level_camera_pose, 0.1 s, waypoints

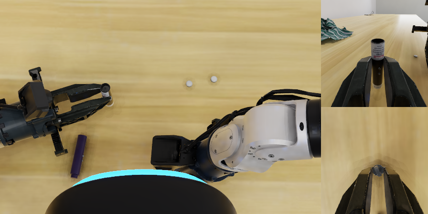R 39 826 168, -37 93 1, 8 2 100, 11. L -66 773 257, 95 -1 32, 32 -1 -95, 12. Camera 842, 1 95 30, 100 -1 0
R510707292463593501508502600011 L483693314595499532532499405012

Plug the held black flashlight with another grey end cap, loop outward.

R508691294474597501508501600007 L483693314595500531531499405000
